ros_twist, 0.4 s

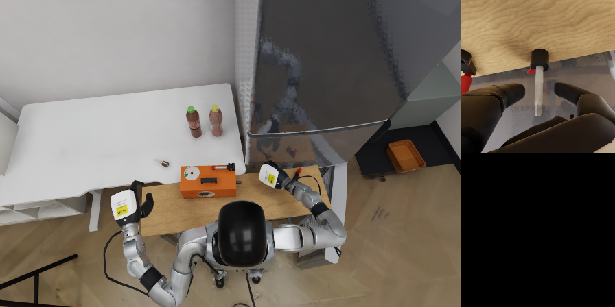R 346 -174 59, 56 -18 -81, 27 96 -3, 38, tips -19 97 189, -20 148 198, -18 101 111, -37 101 107, -57 105 101. L 216 349 216, 73 -29 -62, 67 45 59, 34, tips 10 97 191, 12 147 196, 12 102 112, 31 108 109, 50 113 101. Camera -112 24 1120, 46 -1 -89, -3 -100 -1

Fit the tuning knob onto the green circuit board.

right_twist: {linear: {x: -0.024, y: 0.012, z: -0.018}, angular: {x: 0.04, y: 0.08, z: 0.03}}
right_gripper: {position: 0.045}
right_thumb: {thumb_x: 0.000, thumb_y: 0.000, thumb_z: 0.000}
right_index: {index_x: 0.000, index_y: 0.000, index_z: 0.000}
right_middle: {middle_x: 0.000, middle_y: 0.000, middle_z: 0.000}
right_ring: {ring_x: 0.000, ring_y: 0.000, ring_z: 0.000}
right_little: {little_x: 0.000, little_y: 0.000, little_z: 0.000}
left_twist: {linear: {x: -0.016, y: 0.003, z: 0.005}, angular: {x: 0.02, y: -0.25, z: 0.15}}
left_gripper: {position: 0.041}
left_thumb: {thumb_x: 0.000, thumb_y: 0.000, thumb_z: 0.000}
left_index: {index_x: 0.000, index_y: 0.000, index_z: 0.000}
left_middle: {middle_x: 0.000, middle_y: 0.000, middle_z: 0.000}
left_ring: {ring_x: 0.000, ring_y: 0.000, ring_z: 0.000}
left_little: {little_x: 0.000, little_y: 0.000, little_z: 0.000}
